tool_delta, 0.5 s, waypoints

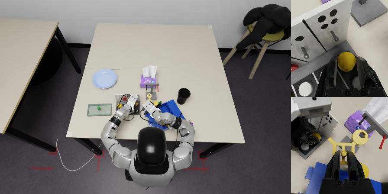R 36 934 473, -31 49 82, 73 -43 53, 10. L -49 1044 519, 38 68 62, 86 -1 -51, 29. Camera 1077, 1 87 48, 100 -1 0

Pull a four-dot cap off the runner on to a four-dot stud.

R494499494505505479490 L498500500500499500515
